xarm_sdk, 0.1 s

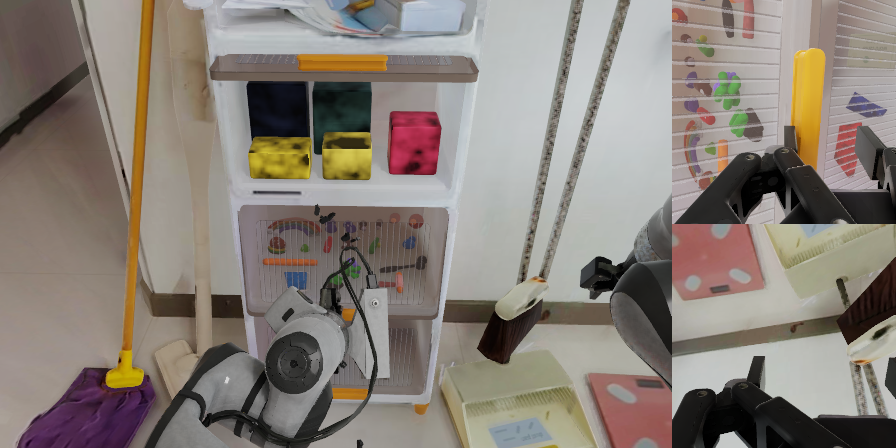R 285 -376 406, 48 -12 -87, 25 97 0, 89. L 380 51 251, 79 -13 -60, -60 -3 -80, 50. Camera -322 33 947, 83 2 -56, 3 -100 0
right.set_servo_cartesian([285.0, -376.2, 406.4, 180.0, 30.0, 165.7])
right.set_gripper_position(848)
left.set_servo_cartesian([380.2, 51.1, 250.8, -126.8, -6.0, -94.7])
left.set_gripper_position(477)

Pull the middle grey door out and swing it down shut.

right.set_servo_cartesian([285.1, -376.3, 406.5, 180.1, 30.1, 165.8])
right.set_gripper_position(850)
left.set_servo_cartesian([392.4, 48.6, 237.2, -127.9, -5.5, -97.0])
left.set_gripper_position(476)
